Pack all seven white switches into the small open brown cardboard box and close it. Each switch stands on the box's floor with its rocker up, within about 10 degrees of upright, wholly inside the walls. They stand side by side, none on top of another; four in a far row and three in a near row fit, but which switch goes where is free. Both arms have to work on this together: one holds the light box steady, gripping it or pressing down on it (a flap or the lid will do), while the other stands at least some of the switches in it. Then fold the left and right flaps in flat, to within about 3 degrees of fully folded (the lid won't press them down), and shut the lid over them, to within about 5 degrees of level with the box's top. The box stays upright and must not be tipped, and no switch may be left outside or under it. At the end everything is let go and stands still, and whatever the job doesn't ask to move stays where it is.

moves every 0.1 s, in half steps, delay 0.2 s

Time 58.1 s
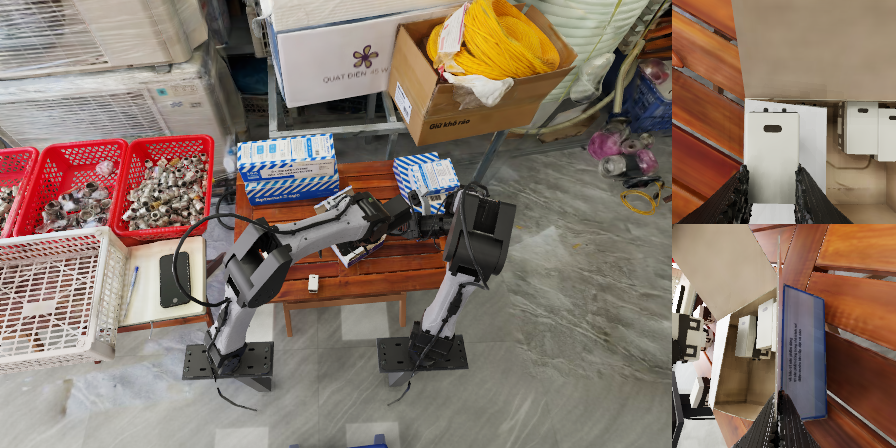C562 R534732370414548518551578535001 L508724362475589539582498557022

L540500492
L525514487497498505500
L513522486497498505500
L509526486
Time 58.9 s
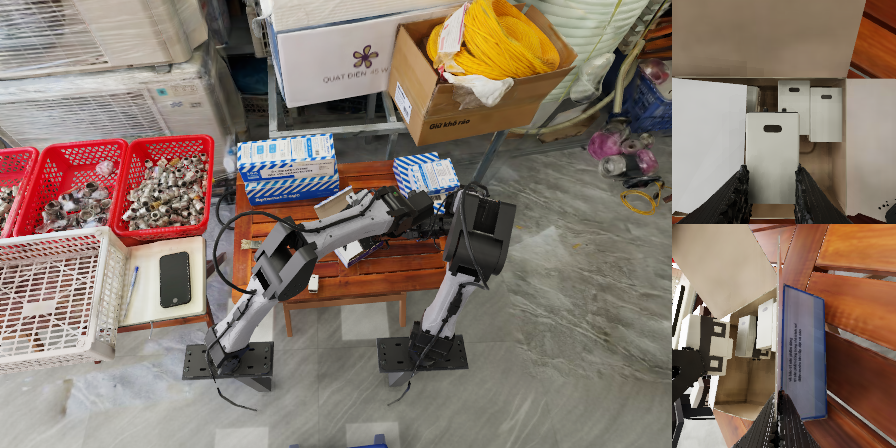C562 R534732370414548518551578535001 L518726364474589538583500556022

L510524492
L510526492
L508526491
L506522491
L506520491
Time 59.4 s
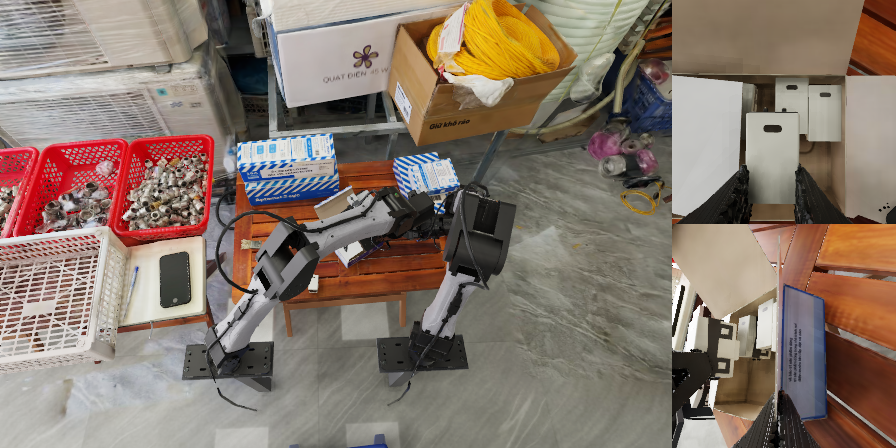C562 R534732370414548518551578535001 L518727365474589539583500556022

L506518491
L506518491
L506514491
L505508497
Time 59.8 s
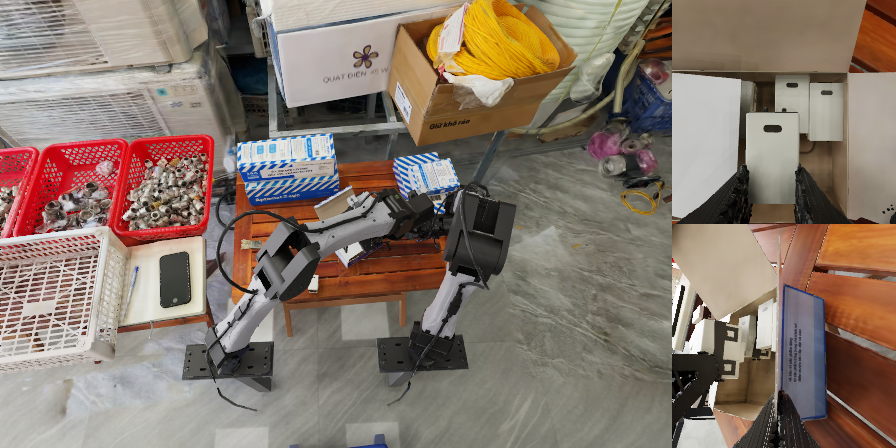C562 R534732370414548518551578535001 L518729364474589539583500556022

hold
hold
hold
hold
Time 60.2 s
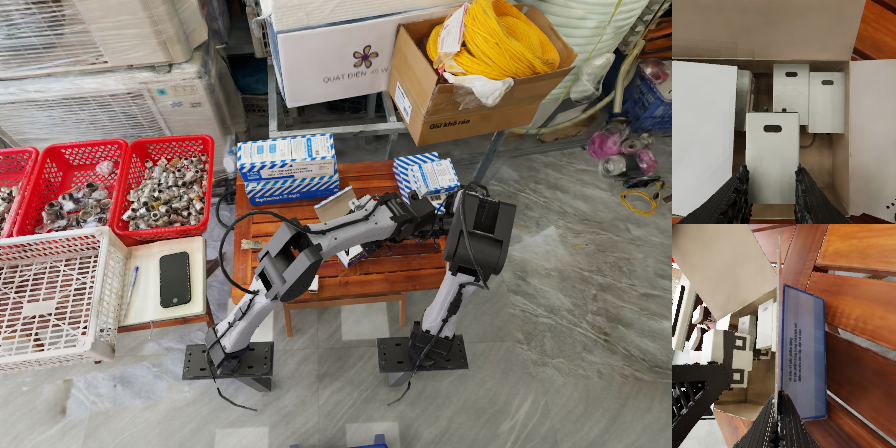C562 R534732370414548518551578535001 L519730363475589539583499556022

L491502496
L485504493
L484502491
L487488493
L490488490
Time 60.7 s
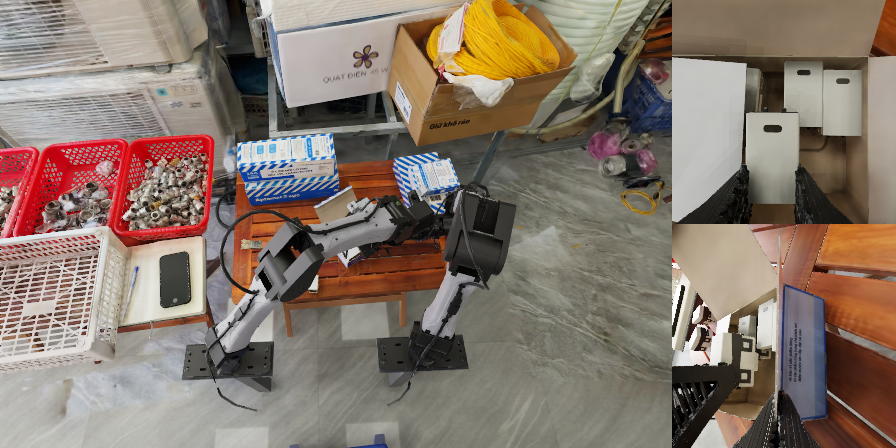C562 R534732370414548518551578535001 L518732362473588540583501556022

L488488489495500495500
L488486487495500497500
L488486487494500499500
L488482487494500499500
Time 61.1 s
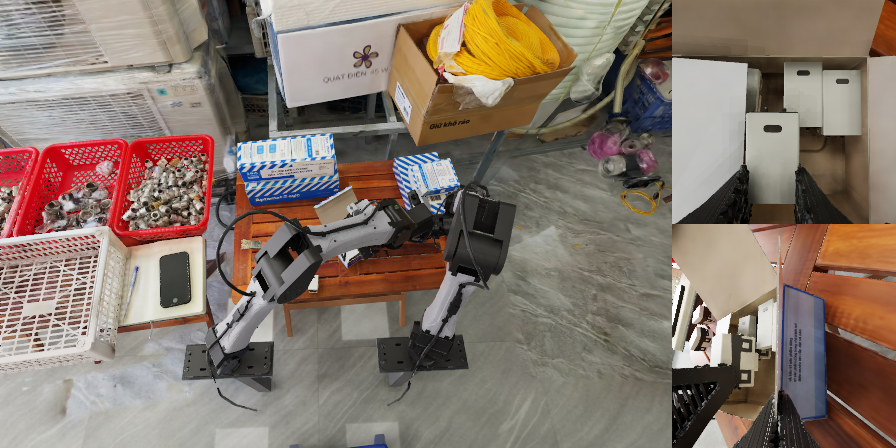C562 R534732370414548518551578535001 L518732362474587541583498556022

L486478487494500499500
L484472487494500499500
L483466484494500499500
L481460484494500499500
L477452481494500499500
L474446478494500499500
L470440477494500499500
L466438475494500501500
L463440472492500500500
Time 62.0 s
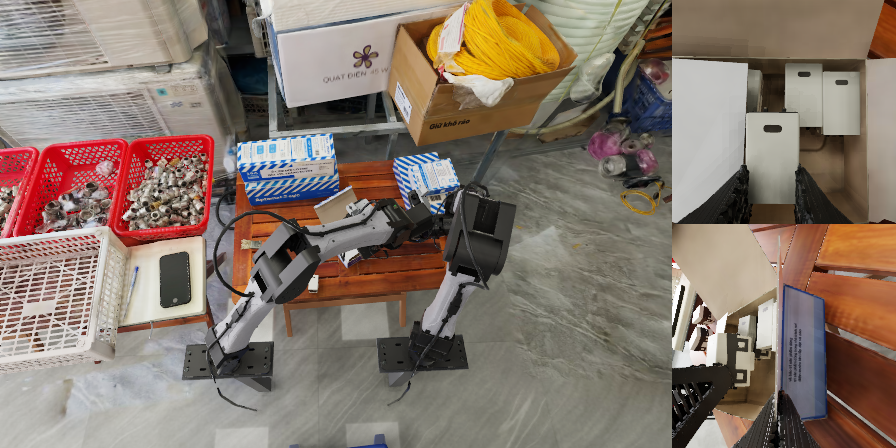C562 R534732370414548518551578535001 L517730362475587542583497556022

L457444469492500500500
L452446466492500500500
L443450460491500502500
L439452459492500500500
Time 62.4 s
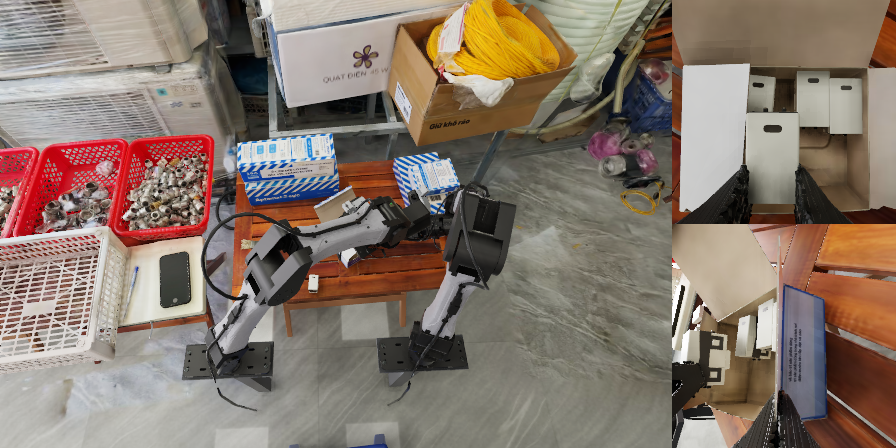C562 R534732370414548518551578535001 L513726360475588541583498556022

L433458458
L431460459
L436466464499498494500
L445470470500498490500
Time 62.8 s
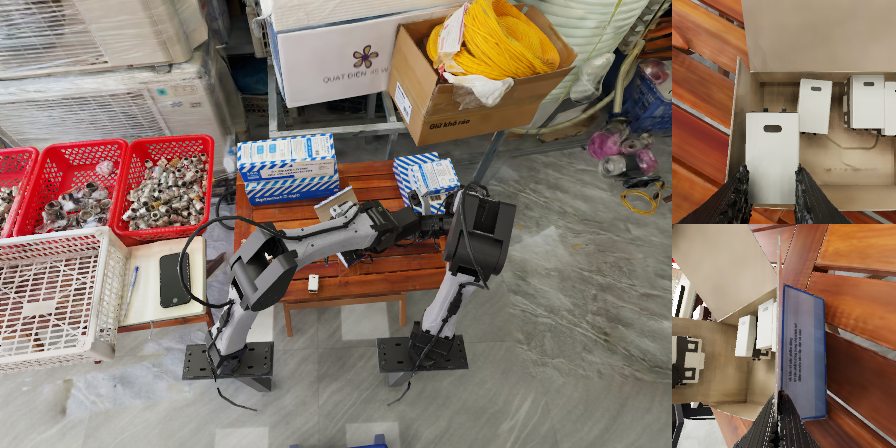C562 R534732370414548518551578535001 L502724353471588538583503556022

L459476481502498488500
L468478487502498488500
L486476499503500486500
L497474505502500488500
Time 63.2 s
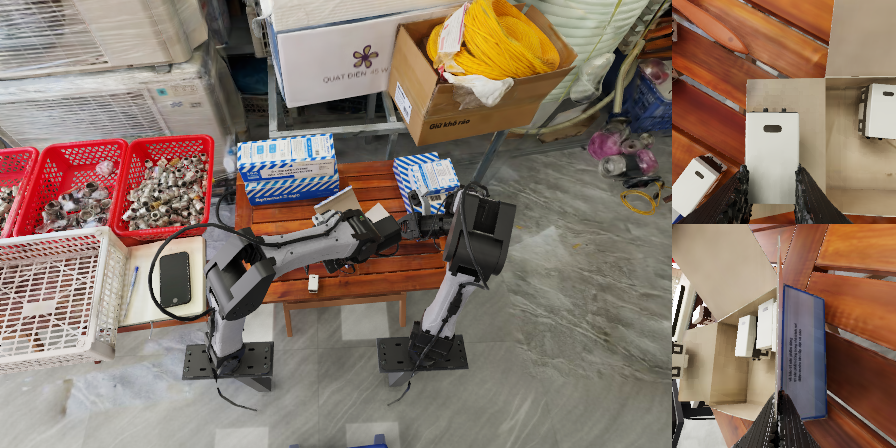C562 R534732370414548518551578535001 L495725349470588538583504556022

L516474524502500488500
L530476535502500488500
L530476533502500488500
L534486534500502492500
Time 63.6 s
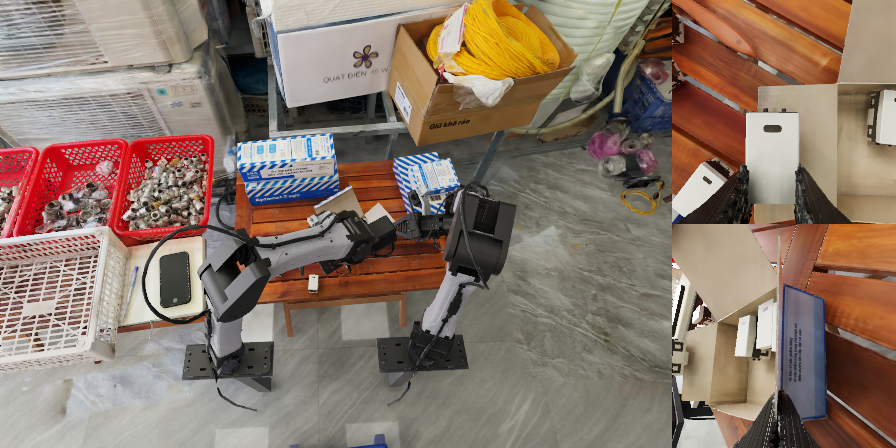C562 R534732370414548518551578535001 L496724351472588539582501558022

L528494530497504495500
L530494531497504495500
L525494528497504495500
L520490520497504495500
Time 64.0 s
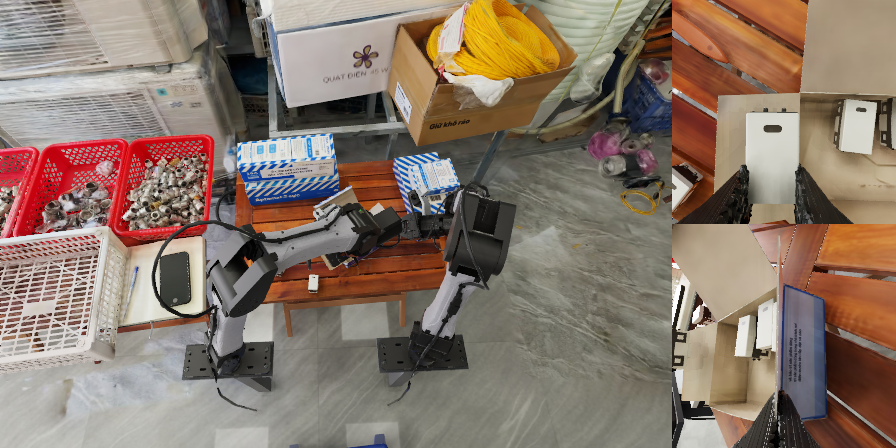C562 R534732370414548518551578535001 L499725355472588539581500558022

L519490518499504496500
L519490518499504496500
L518492520499504496500
L520492520499504496500
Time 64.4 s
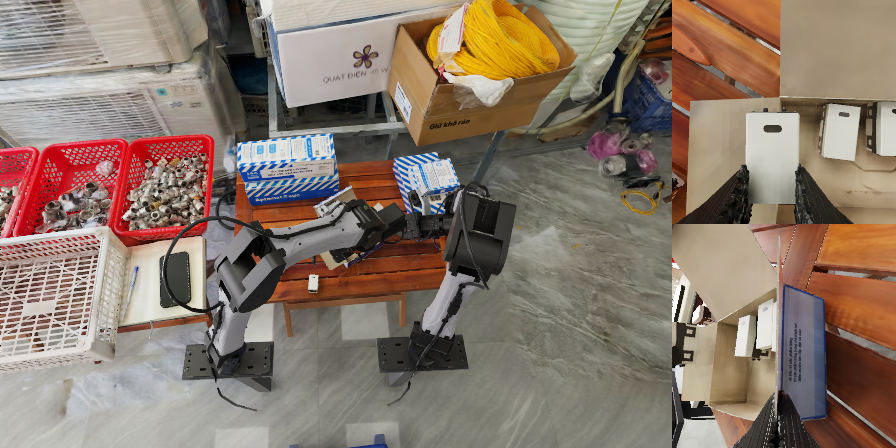C562 R534732370414548518551578535001 L501726357472588539581500558022

L518492520499504496500
L515488517499504494500
L511486515499504494500
L510484512499504494500
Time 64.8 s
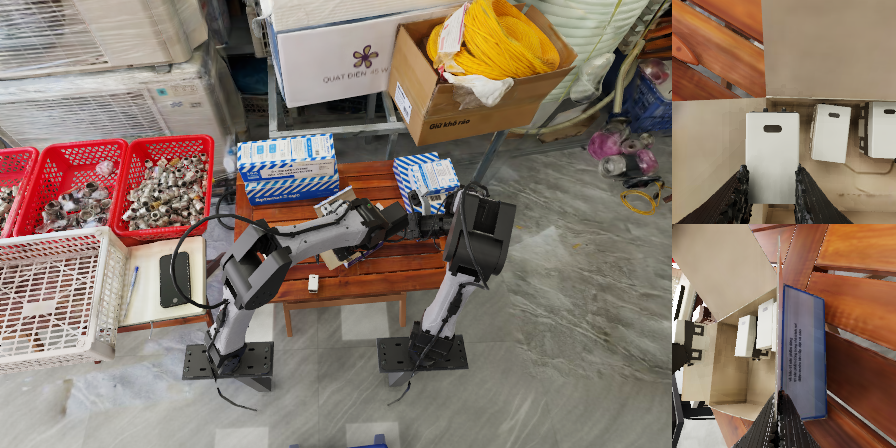C562 R534732370414548518551578535001 L503727358472588539582501558022

L510484510499504494500
L510484510499504494500
L510484510499504494500
L509486508499502496500
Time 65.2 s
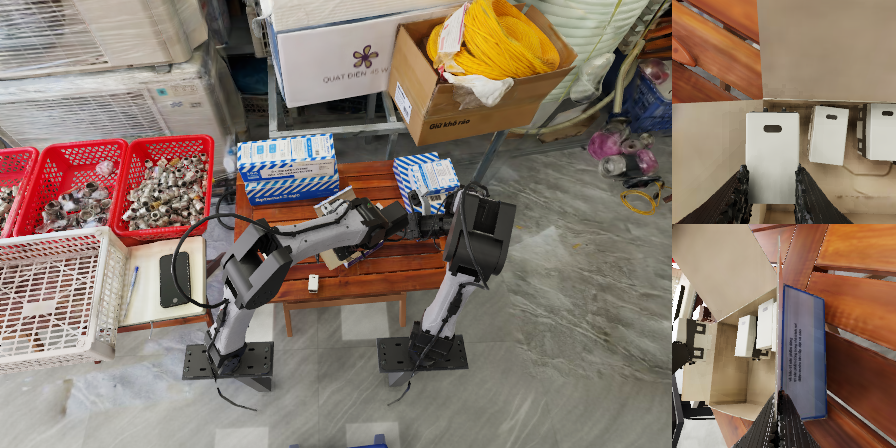C562 R534732370414548518551578535001 L503727359472588539582501558022

L507488506
L504492501
hold
L495502495
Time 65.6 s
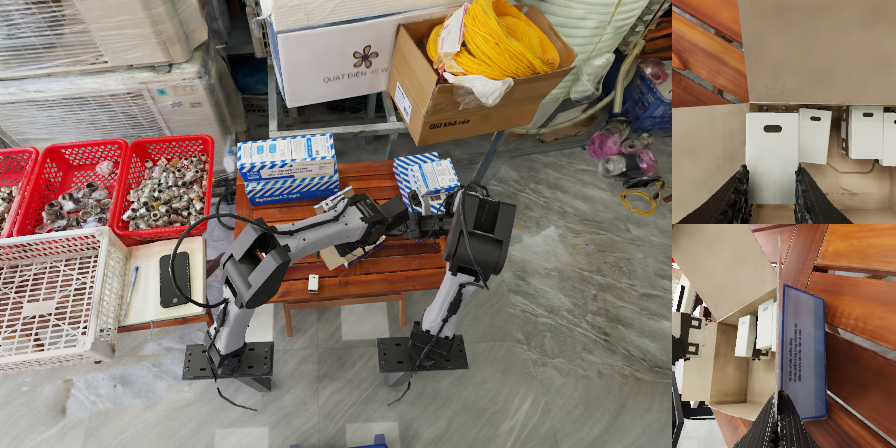C562 R534732370414548518551578535001 L504725361475588539582498557022

L495502497
L495500497
L495500497
L495500497
L495500497
L496500497
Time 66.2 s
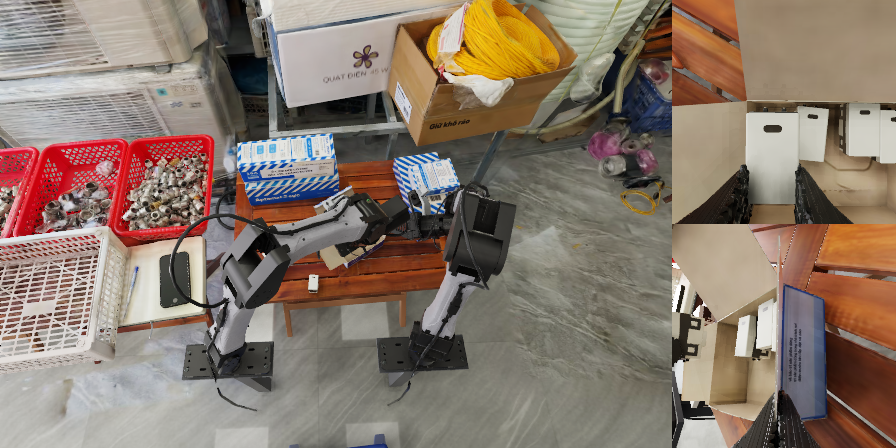C562 R534732370414548518551578535001 L504725360475589539582498557022

hold
hold
hold
hold
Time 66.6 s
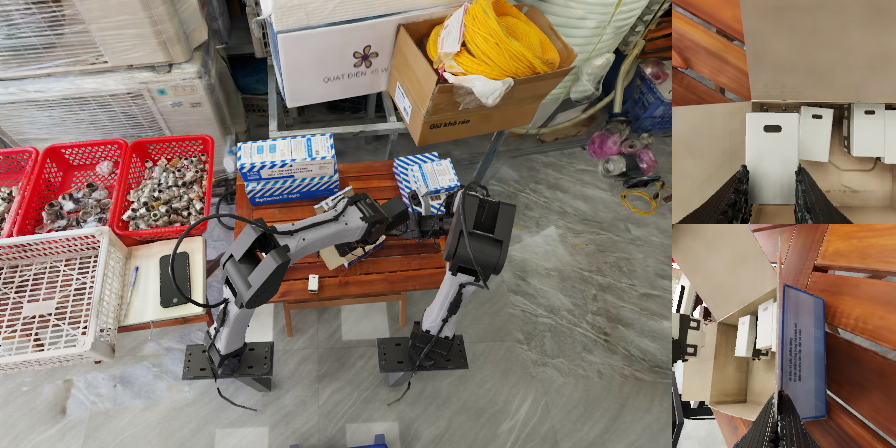C562 R534732370414548518551578535001 L504725360474589539582499557022

hold
L500512500
L500522502
L500522500
L500522500
L502520502
L504518503
L504528503
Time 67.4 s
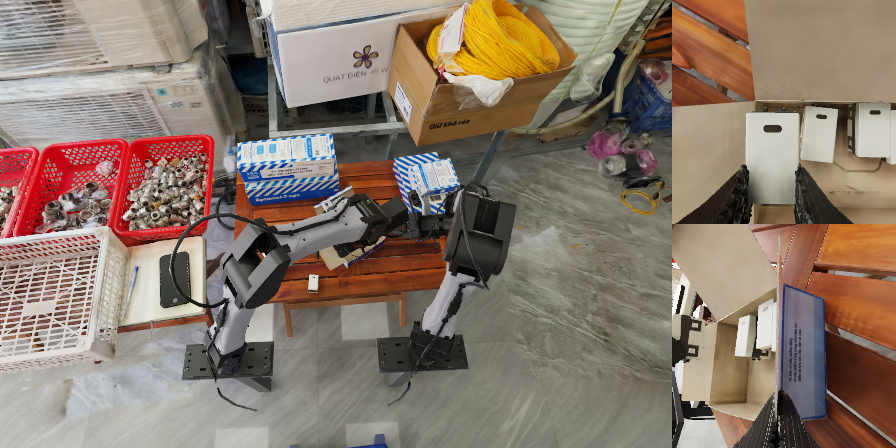C562 R534732370414548518551578535001 L503725360474589538582500557022

L504534503
L504536503
L505534505
L506528509
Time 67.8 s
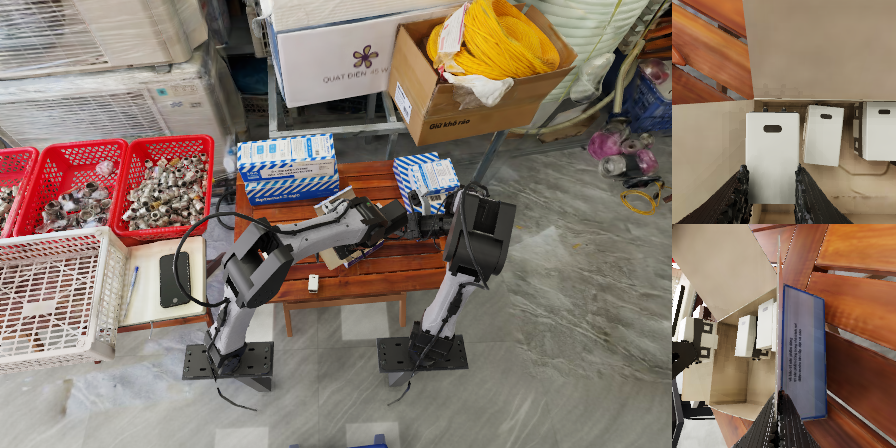C562 R534732370414548518551578535001 L503730359473589538582501557022

L506524511
L505522513
L503524513
L511520515
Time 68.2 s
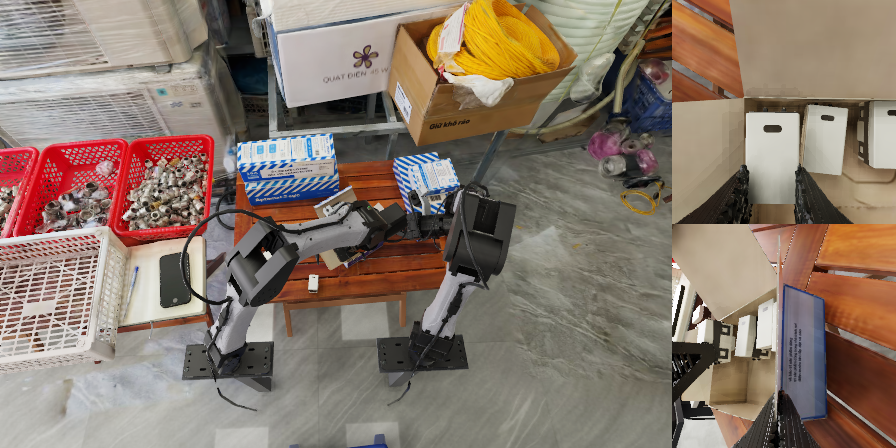C562 R534732370414548518551578535001 L504733360474589538582500557022

L519514516
L525506519
L532494525
L525494519
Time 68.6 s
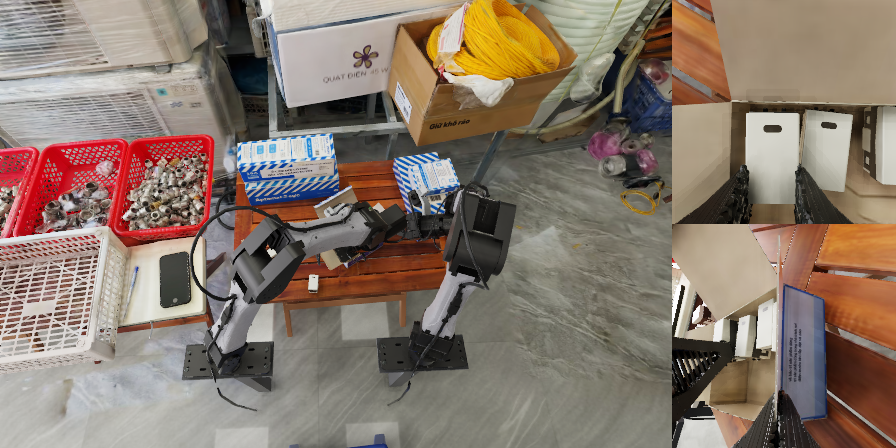C562 R534732370414548518551578535001 L505736362473589537582501557022

L514494511
L507494506
L505494505
L493494496
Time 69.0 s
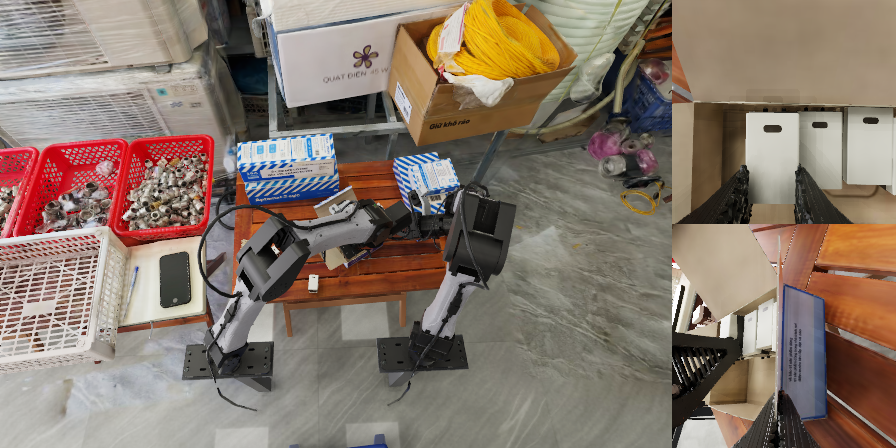C562 R534732370414548518551578535001 L507736364474589538582499557022

L484494491
L480494488
L478494487
L484492491
L491494496
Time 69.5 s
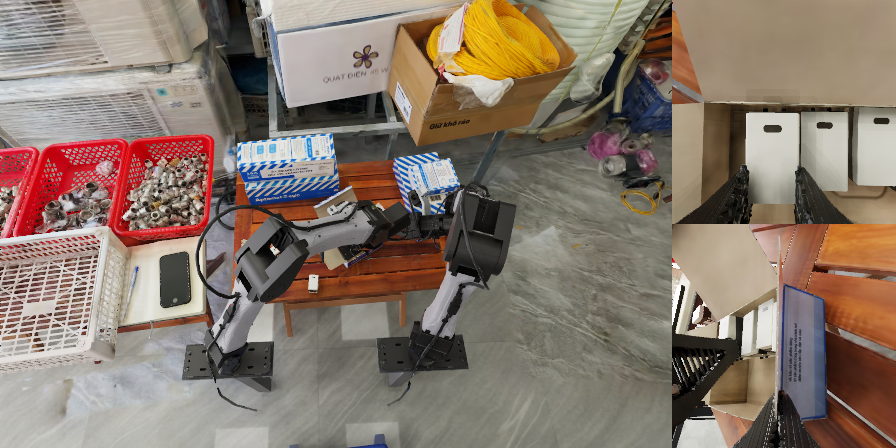C562 R534732370414548518551578535001 L505737362473588538582501557022

L494496499
L497500504
L499506506
L501506506503502495500
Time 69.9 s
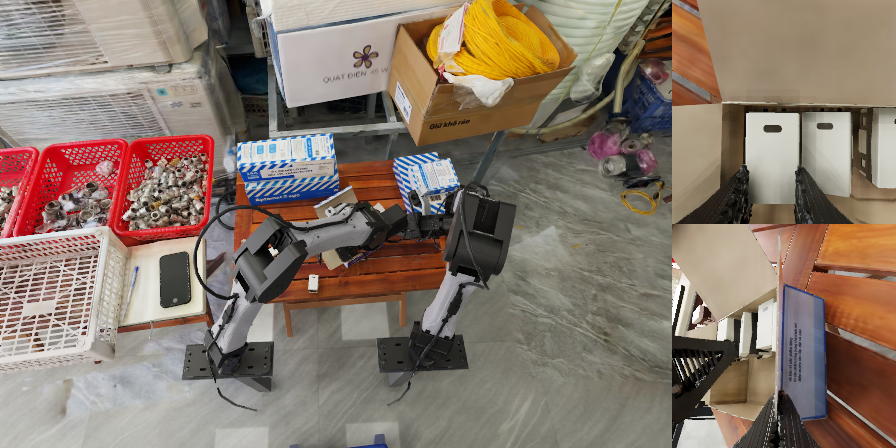C562 R534732370414548518551578535001 L504737362472588537582502557022

L503510507503502495500
L503512507501502494500
L509508508501502494500
L509506506
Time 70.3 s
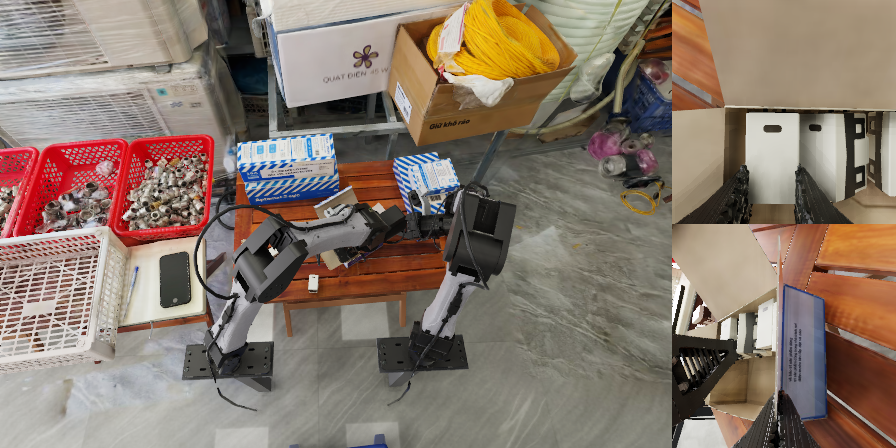C562 R534732370414548518551578535001 L504738362472588538582501557022

L507504504
L507504504
L507504504
L507504504
L507504504
L507504504
L507504504
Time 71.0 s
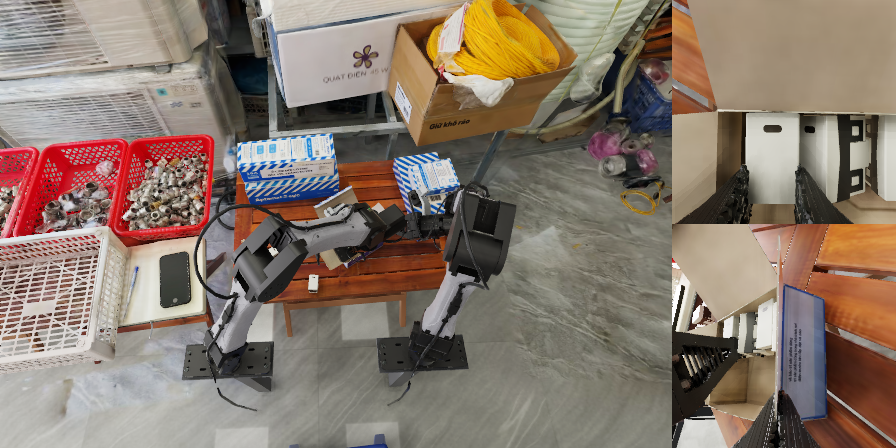C562 R534732370414548518551578535001 L504739363473589538582501557022

L506504501
L504502501
L504502501
L504500501
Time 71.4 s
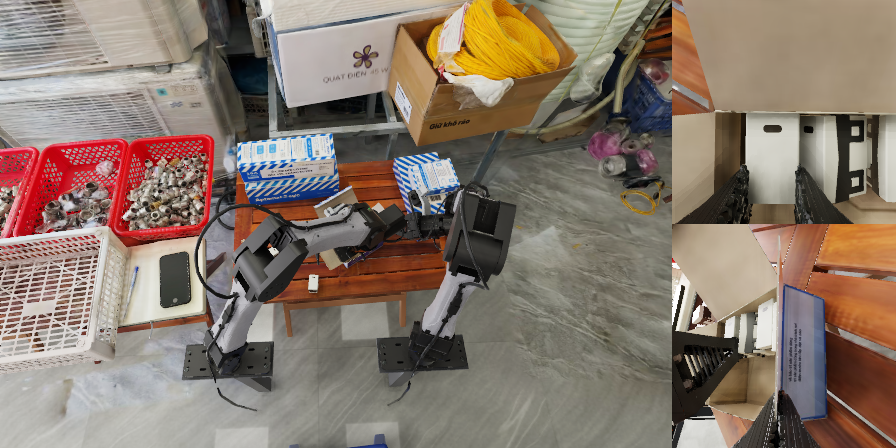C562 R534732370414548518551578535001 L504739363473589537582501557022

hold
hold
hold
L506498499
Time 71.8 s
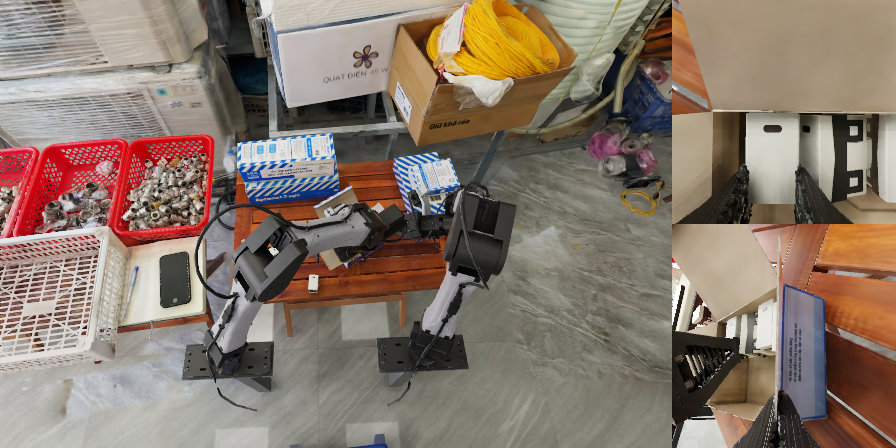C562 R534732370414548518551578535001 L504739363473589538582501557022

L508498500
L510494500
L512492500
L514488501
L514482501
L512476502
L511470504
L513468505
